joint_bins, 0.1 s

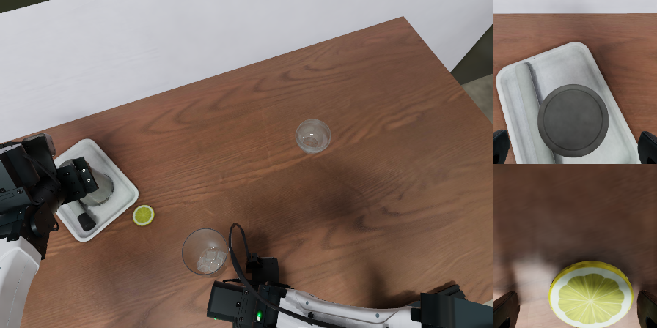R joints 58 94 44 -38 1 76, 141 -41 15, 4 2 -100, -32 -95 -3, 78. L joints -2 108 82 -21 0 -1, 514 242 162, 69 -1 -73, -1 -100 0, 87. Camera 155 -14 760, 38 -14 -91, -37 -93 0

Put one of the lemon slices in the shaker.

128 128 128 128 128 128 200 128 129 128 128 128 128 248
